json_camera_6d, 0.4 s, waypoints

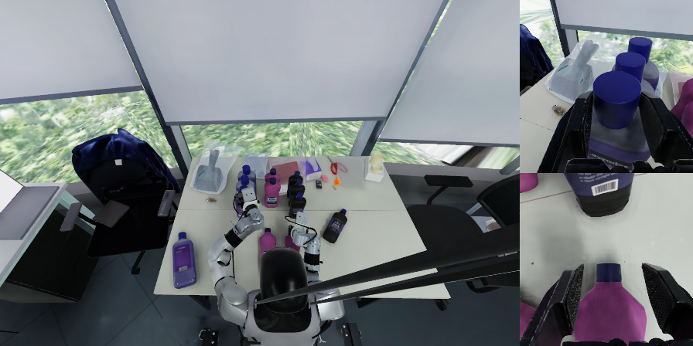R 173 261 1016, 8 3 100, 97 21 -9, 52. L -68 79 943, -32 -59 75, 95 -24 21, 38. Camera 1010, -1 -64 -76
{"right": {"position": [0.173, 0.261, 1.016], "rotation": [0.210, -0.978, 0.010, 0.974, 0.208, -0.087], "gripper": 0.052}, "left": {"position": [-0.068, 0.079, 0.943], "rotation": [-0.060, -0.773, -0.632, 0.947, -0.245, 0.210], "gripper": 0.038}}

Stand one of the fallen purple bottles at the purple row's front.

{"right": {"position": [0.171, 0.270, 1.033], "rotation": [0.222, -0.962, 0.160, 0.974, 0.211, -0.081], "gripper": 0.053}, "left": {"position": [-0.067, 0.087, 0.953], "rotation": [-0.081, -0.787, -0.611, 0.947, -0.253, 0.201], "gripper": 0.000}}
